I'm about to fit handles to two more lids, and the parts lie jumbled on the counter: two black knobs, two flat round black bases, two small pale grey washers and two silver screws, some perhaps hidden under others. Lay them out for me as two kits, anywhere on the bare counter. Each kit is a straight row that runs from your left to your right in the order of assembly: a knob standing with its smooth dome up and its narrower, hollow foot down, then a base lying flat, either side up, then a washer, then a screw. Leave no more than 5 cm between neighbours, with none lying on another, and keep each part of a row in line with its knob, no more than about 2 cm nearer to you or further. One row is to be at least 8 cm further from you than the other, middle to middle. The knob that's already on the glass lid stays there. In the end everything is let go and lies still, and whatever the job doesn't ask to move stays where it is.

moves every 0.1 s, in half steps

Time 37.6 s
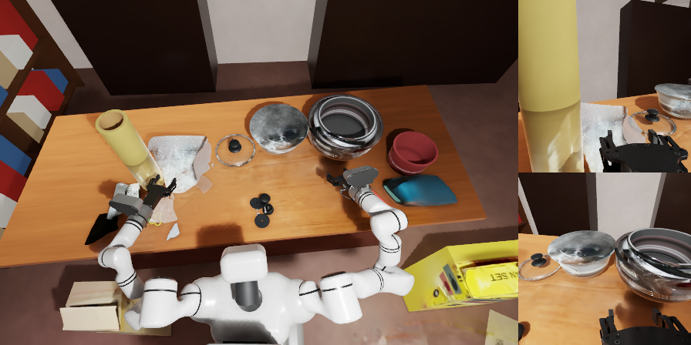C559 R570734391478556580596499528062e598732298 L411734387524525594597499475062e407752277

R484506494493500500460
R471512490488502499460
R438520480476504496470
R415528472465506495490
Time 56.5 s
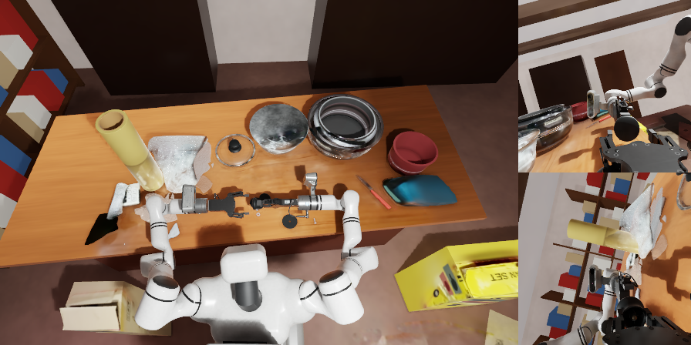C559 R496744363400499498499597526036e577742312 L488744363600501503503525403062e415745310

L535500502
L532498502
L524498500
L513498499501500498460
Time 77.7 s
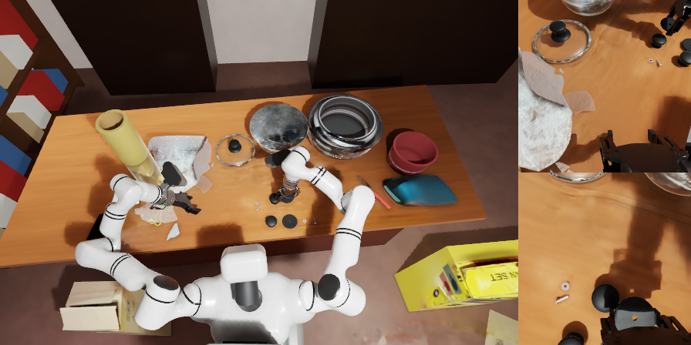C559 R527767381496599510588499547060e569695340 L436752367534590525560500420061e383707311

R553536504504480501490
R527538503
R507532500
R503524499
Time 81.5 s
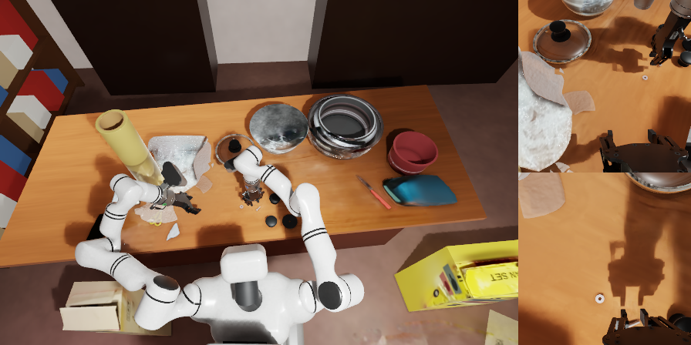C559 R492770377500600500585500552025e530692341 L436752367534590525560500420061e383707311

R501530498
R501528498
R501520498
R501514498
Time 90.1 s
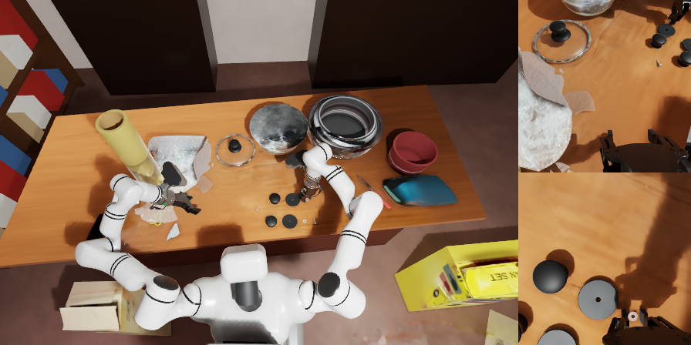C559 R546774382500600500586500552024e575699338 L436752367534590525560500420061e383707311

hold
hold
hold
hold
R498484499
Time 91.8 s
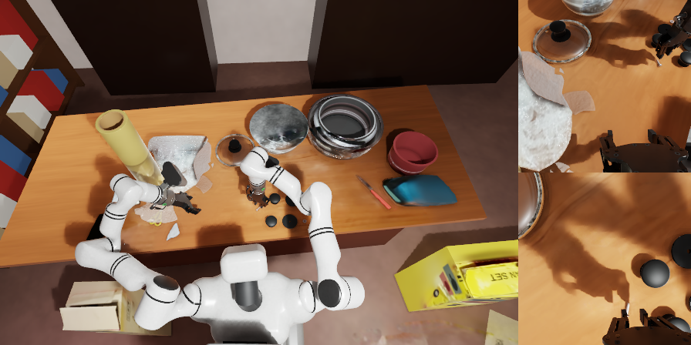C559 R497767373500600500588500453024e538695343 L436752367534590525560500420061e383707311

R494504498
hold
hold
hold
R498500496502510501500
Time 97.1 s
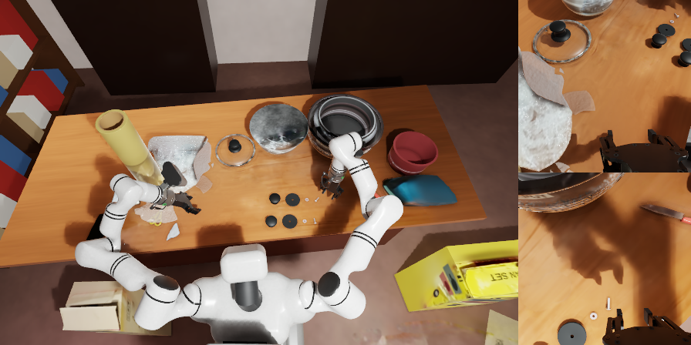C559 R566756378500600500578499438038e584690333 L436752367534590525560500420061e383707311

R504492501
hold
hold
hold
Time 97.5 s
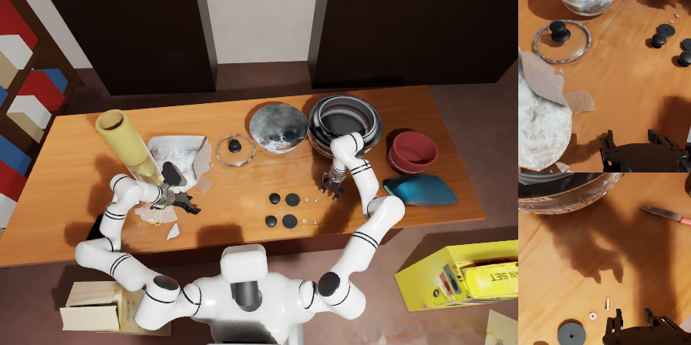C559 R566756378500600500578500438039e584690333 L436752367534590525560500420061e383707311

hold
hold
hold
hold
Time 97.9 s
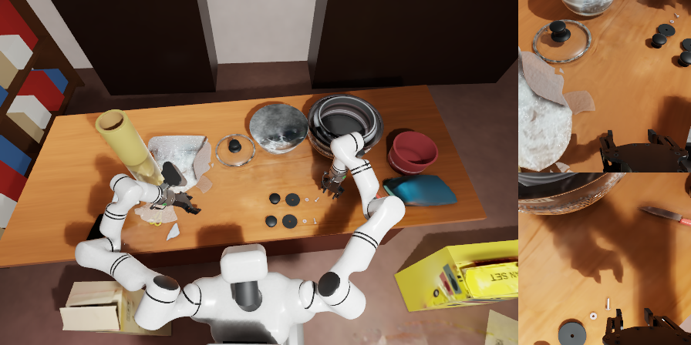C559 R566756378500600500578500437039e584690333 L436752367534590525560500420061e383707311

hold
hold
hold
hold
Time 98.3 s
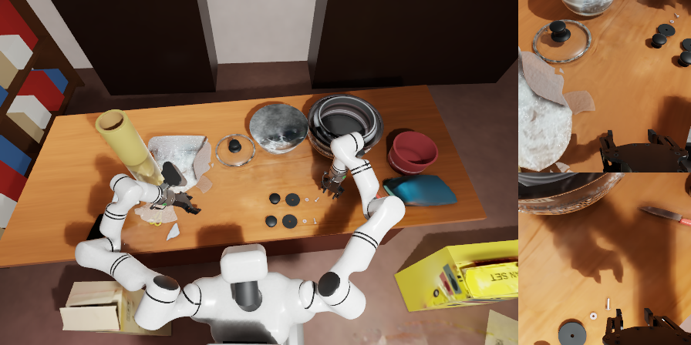C559 R566756378500600500578500438039e584690333 L436752367534590525560500420061e383707311

hold
hold
hold
hold
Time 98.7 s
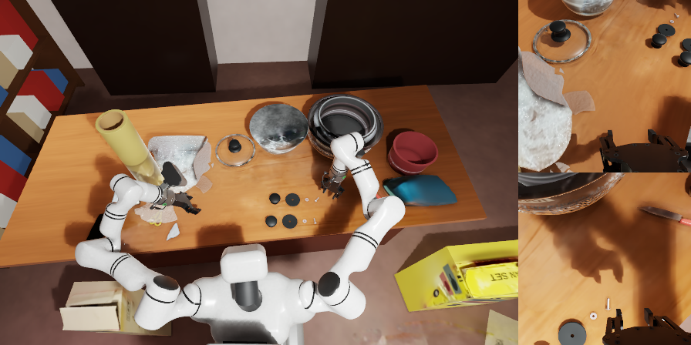C559 R566756378500600500578500438039e584690333 L436752367534590525560500420061e383707311

done
